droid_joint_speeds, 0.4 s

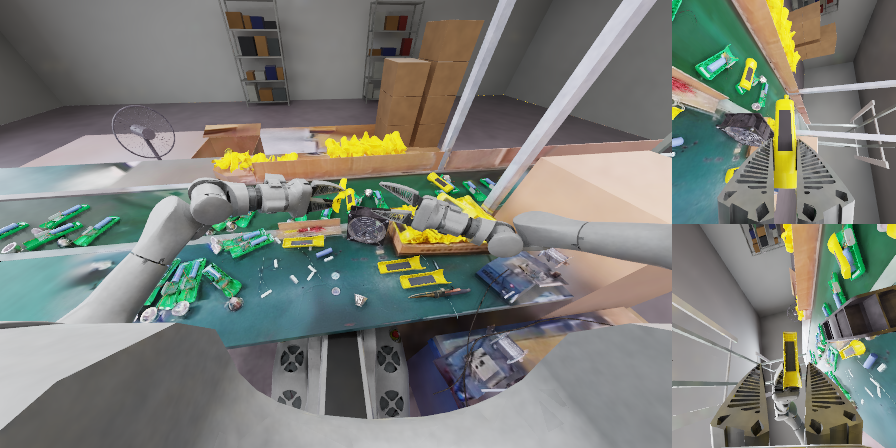R joints -12 -76 -97 -89 148 -46 45, 365 -113 259, 43 90 7, -17 15 -97, 78. L joints 71 41 3 -120 -144 35 42, 373 19 260, 51 -79 -34, 14 -31 94, 39. Base. Head 0 44. Camera -117 24 620, 71 0 -70, 0 -100 1

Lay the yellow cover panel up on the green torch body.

[-0.01, -0.10, 0.00, 0.04, -0.09, -0.11, 0.11, 0.33, -0.34, 0.20, 0.21, 0.05, 0.11, 0.01, 0.19, 1.00, 0.000, 0.000, 0.000, 0.00, 0.00]
